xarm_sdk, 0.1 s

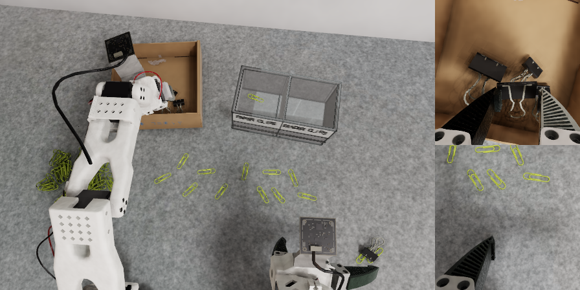R 119 -118 37, 49 3 -87, 3 -100 -2, 111. L 334 121 38, 39 1 -92, 38 -92 14, 32. Camera 113 -19 497, 31 6 -95, 10 -99 -3
right.set_servo_cartesian([119.5, -118.0, 37.4, -178.6, -29.2, 0.7])
right.set_gripper_position(850)
left.set_servo_cartesian([334.0, 120.8, 37.5, 171.1, -21.3, 25.6])
left.set_gripper_position(248)

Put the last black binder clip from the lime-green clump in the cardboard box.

left.set_servo_cartesian([337.1, 122.9, 43.9, 170.9, -21.6, 25.6])
left.set_gripper_position(351)
